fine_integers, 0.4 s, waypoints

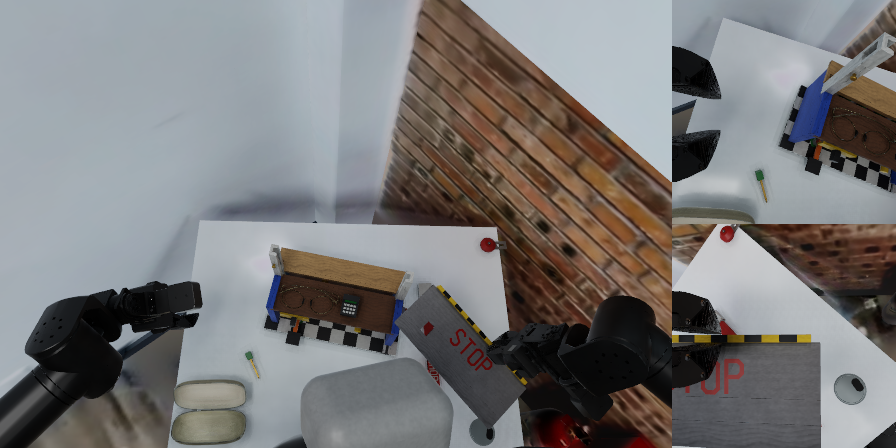R 268 -289 233, 22 13 -97, -69 72 -6, 8. L 341 327 230, 28 -30 -91, -95 -20 -22, 31. Camera 75 47 1248, 41 -1 -91, 1 -100 2
26798,-28939,23311,-10803,26729,617,781,34138,32738,23023,23086,-19478,6438,3058

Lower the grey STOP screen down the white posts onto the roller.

25749,-13866,27861,-15866,22120,1231,0,32656,23420,26208,23022,-15538,1607,3186
